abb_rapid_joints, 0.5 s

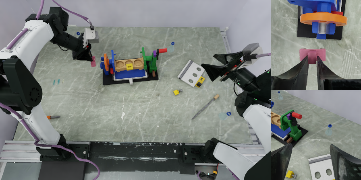R joints -24 70 29 39 -63 -1, 338 -292 232, 78 63 0, 63 -78 0, 68. L joints -1 116 100 -65 39 74, 415 215 134, 12 -64 -76, -98 -20 1, 14. Camera 1 -1 720, 39 1 -92, 1 -100 0
T_ROB_R: MoveAbsJ [-23.6,69.5,29.5,38.9,-63.3,-1.1], vmax, fine, tool0;
T_ROB_R: g_MoveTo 68.2;
T_ROB_L: MoveAbsJ [-1.3,116.2,100.3,-64.6,39.4,74.0], vmax, fine, tool0;
T_ROB_L: g_MoveTo 13.8;

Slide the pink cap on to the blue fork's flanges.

T_ROB_R: g_MoveTo 69.1;
T_ROB_L: MoveAbsJ [-1.2,114.2,100.1,-67.1,42.9,75.5], vmax, fine, tool0;
T_ROB_L: g_MoveTo 0.0;
